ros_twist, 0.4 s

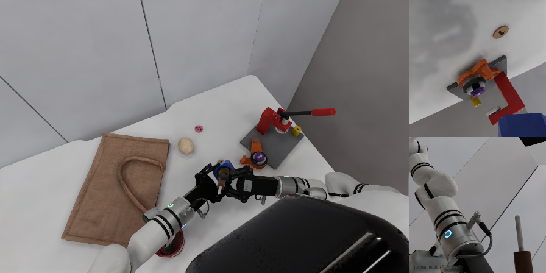R 252 -66 230, 44 86 25, 60 -50 63, 17. L 287 -78 175, 32 -89 -33, 90 16 41, 51. Camera 103 65 776, 45 -23 -86, -46 -89 0

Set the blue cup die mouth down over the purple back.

right_twist: {linear: {x: 0.011, y: -0.010, z: -0.016}, angular: {x: 0.00, y: 0.00, z: 0.00}}
right_gripper: {position: 0.000}
left_twist: {linear: {x: 0.000, y: 0.000, z: 0.000}, angular: {x: 0.00, y: 0.00, z: 0.00}}
left_gripper: {position: 0.041}
